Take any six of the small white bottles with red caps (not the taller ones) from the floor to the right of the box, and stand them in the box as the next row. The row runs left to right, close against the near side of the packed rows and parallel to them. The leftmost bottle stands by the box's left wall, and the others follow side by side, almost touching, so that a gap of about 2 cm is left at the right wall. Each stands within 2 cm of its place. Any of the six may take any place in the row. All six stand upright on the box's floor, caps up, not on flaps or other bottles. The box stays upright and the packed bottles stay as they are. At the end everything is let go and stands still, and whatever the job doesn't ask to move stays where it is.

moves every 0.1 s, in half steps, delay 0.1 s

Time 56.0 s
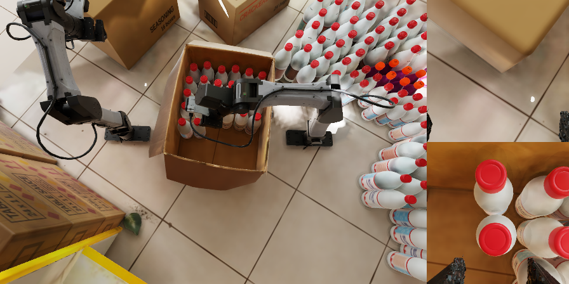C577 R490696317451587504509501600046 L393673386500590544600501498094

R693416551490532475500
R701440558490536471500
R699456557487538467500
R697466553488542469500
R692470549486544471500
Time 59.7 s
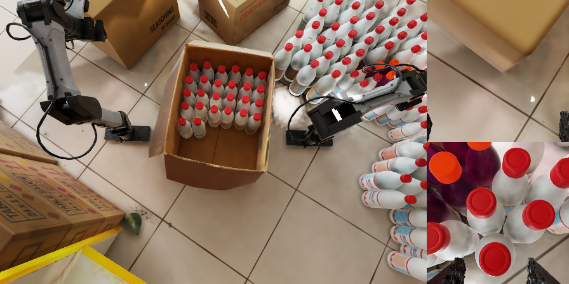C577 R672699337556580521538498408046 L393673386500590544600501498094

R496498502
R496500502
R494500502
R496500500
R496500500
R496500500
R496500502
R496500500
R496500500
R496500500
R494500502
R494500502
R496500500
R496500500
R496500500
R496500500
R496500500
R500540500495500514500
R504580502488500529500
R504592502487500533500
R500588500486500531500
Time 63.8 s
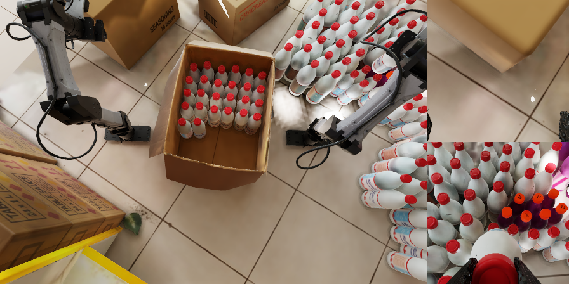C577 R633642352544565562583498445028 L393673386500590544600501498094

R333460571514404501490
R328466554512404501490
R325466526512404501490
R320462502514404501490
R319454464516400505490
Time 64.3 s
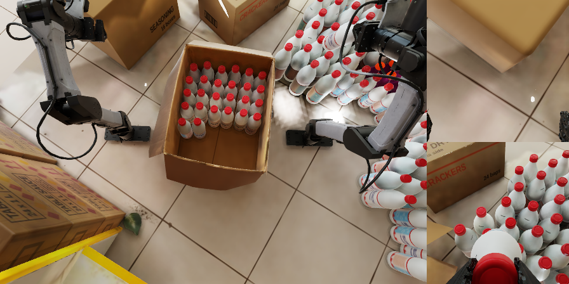C577 R595635361487559579599501515028 L393673386500590544600501498094

R321450438519400509490
R325468419515404511490
R318486410511404509490
R326500401507410509490
R331506395507416511490
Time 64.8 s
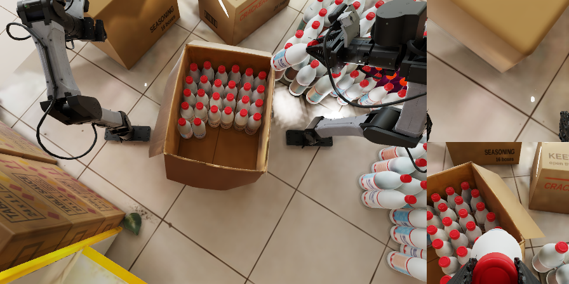C577 R559634342434558548560501580028 L393673386500590544600501498094

R337520390503428510490
R338530384499434508490
R343550388496446502490
R345566394496456498490
R346590408496468494490
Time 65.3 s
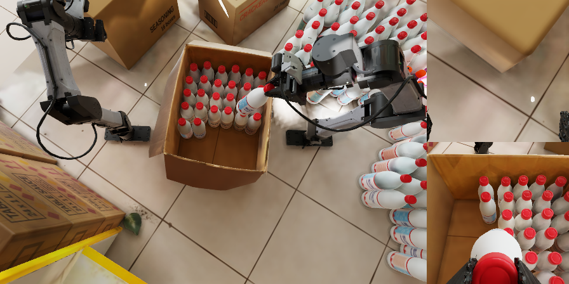C577 R532648317427567507512503599028 L393673386500590544600501498094

R351600419498476496490
R354618449500486496490
R353632469502492494490
R361638519506502494490
R368640555508510493490
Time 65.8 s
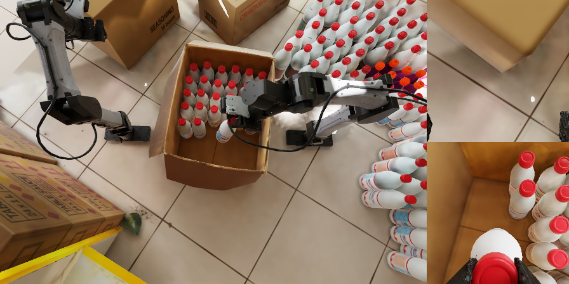C577 R509677305441581497499503600028 L393673386500590544600501498094

R390614561508508497490
R411588561510506501490
R433556541510500505490
R446538528509496507490
R463524519509496509490
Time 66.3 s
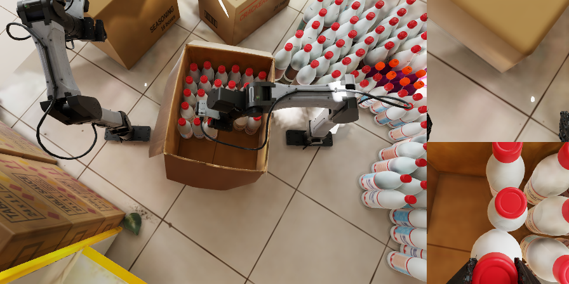C577 R495699313450586501505502600028 L393673386500590544600501498094

R471516514507496511490
R487520511504498506490
R501524510504500498490
R499518508
R499514508
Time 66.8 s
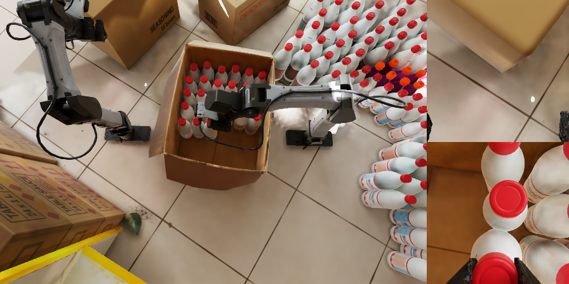C577 R495703314451587501505501600028 L393673386500590544600501498094

R499514508
R499514508
R499514508
R499514508
R497510508
R493502509
R491498507
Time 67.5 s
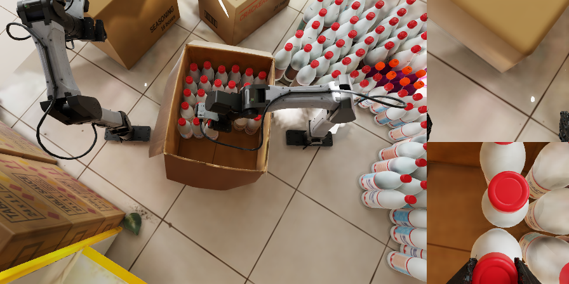C577 R495705314453588501505501600028 L393673386500590544600501498094

R492498505
R494500502
R496500502
R496500502
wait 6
R484510505
R473520508500502502490
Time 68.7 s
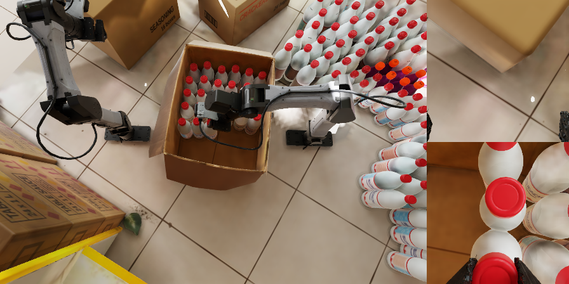C577 R495705315452588502504500600028 L393673386500590544600501498094

R472520506500502502506
R474512504
R500526502499500492519
R522540500499500482519
R540500493497504482512
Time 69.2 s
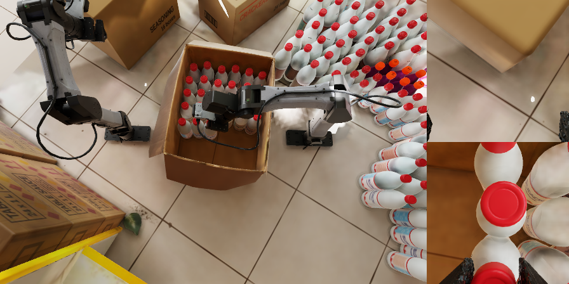C577 R493708315452588502504500600040 L393673386500590544600501498094

R559456483493506485500
R581426486491510483500
R600404492491516485500
R641388513491522483500
R673388531490528479500
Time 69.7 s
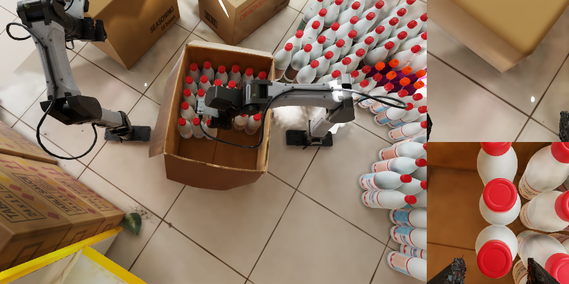C577 R497698315453588502507502600046 L393673386500590544600501498094

R695400553490534475500
R702416564490538473500
R706440564490544471500
R703458560488548471500
R697476559486554475500
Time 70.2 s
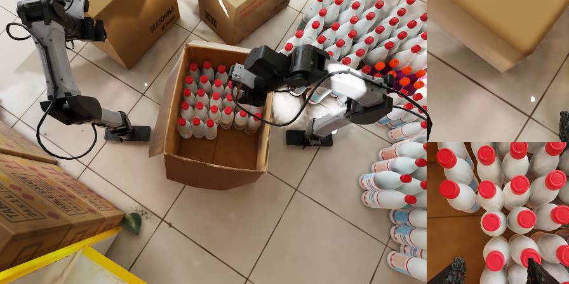C577 R524675331454588512530503595046 L393673386500590544600501498094

R691484559486560479500
R687508557486568481500
R683526552484572481500
R688546541482576481500
R689554531480578481500
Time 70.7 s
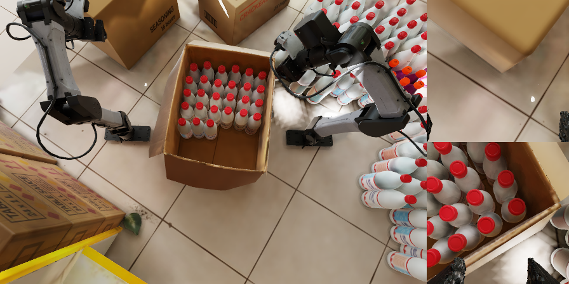C577 R556670351465589530570503572046 L393673386500590544600501498094

R690554513479580484500
R687550499479580486500
R681546482477582488500
R676542470475584492500
R671546454470586496500
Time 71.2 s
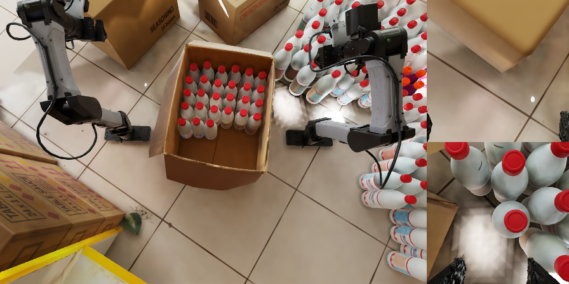C577 R595675362493591542599501514046 L393673386500590544600501498094

R666550443464586501500
R661552433468582505500
R659552431474580506500
R654554420482576505500
R650552420492574503500
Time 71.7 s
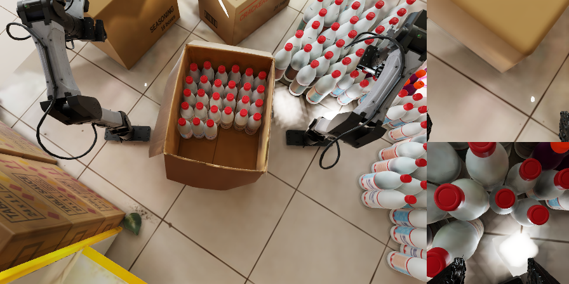C577 R635682355519594528586498449046 L393673386500590544600501498094

R646554416500570496500
R646558418505566492500
R644558418507564491500
R648552418509566493500
R660520415513564485500
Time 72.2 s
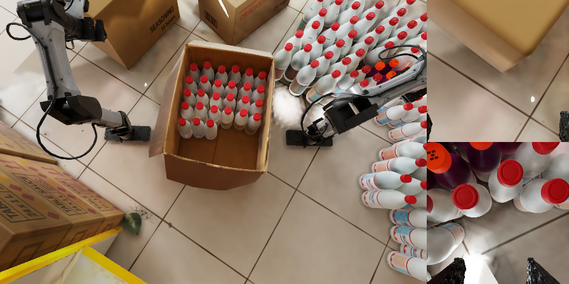C577 R668691337536592515548496412046 L393673386500590544600501498094

R669494410516564479500
R641504407514558477500
R613522407512552477500
R561546439508534493500
R530564472505520512500
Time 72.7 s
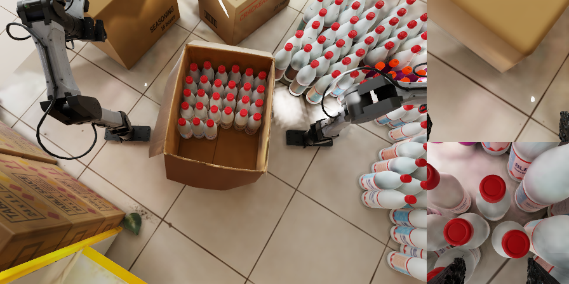C577 R697695316552585504510498401046 L393673386500590544600501498094

R506540498505508514500
R488510503504502506500
R482492505
R483492507
R481494508
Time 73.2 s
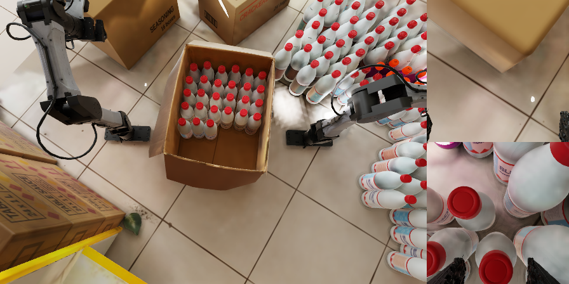C577 R701700313551586502506498400046 L393673386500590544600501498094

R481494508
R479496508
R478494506
R479496508
R479496508
R478496506
R478496506
R478496506
R479496508
R478496506
R478496506
R478496506
R479496508
R478496506
R478496506
R479496508
R478496506
R478496506
R478496506
R478496506
R479496508
R480498506
R480506506503502508500
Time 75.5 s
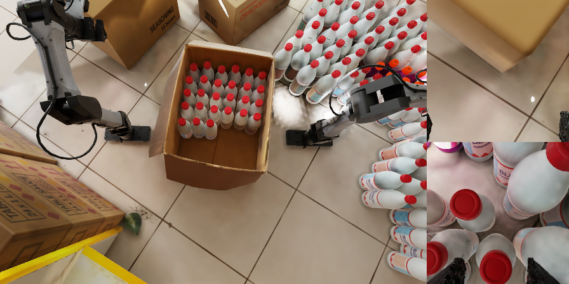C577 R701698313553585502506498400046 L393673386500590544600501498094

R482510505503502508500
R482512505503502510500
R478554504502502522500
R474598502501502536500
R470610502501502540500
R470610502501502540500
R474576504500502530467
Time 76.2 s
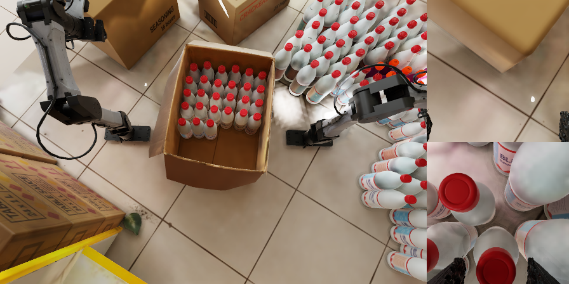C577 R700706313545589501506498400046 L393673386500590544600501498094

R478546504502502520467
R480534504501502516483
R480534504501502516486
R480534504501502516486
R480534504501502516486
R470484498499500512490
R459432493499498508490
R433388491499498510490
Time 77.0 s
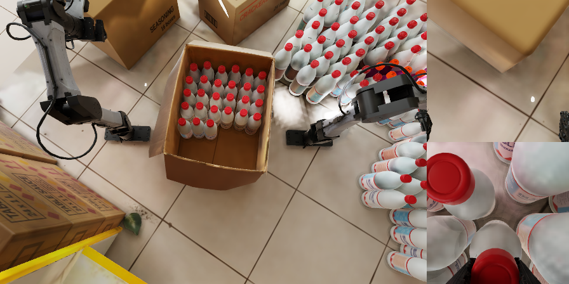C577 R698709313541591501506498400028 L393673386500590544600501498094

R417350490501498508490
R404326504500494498490
R389326517498488494490
R360342531495476492490
R339354541493468491490
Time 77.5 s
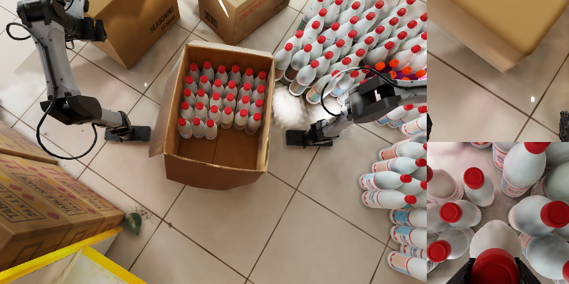C577 R689679312547588501507498400028 L393673386500590544600501498094

R337366567496456478490
R348370584501448464490
R348398610513438465490
R347418624524432470490
R344436633528420480490
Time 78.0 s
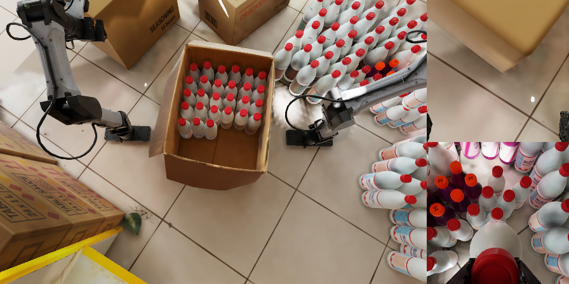C577 R660652329562575521538495408028 L393673386500590544600501498094

R344442631529412486490
R348442628525404492490
R352440628522400494490
R341438601520400494490
R328442584518398497490
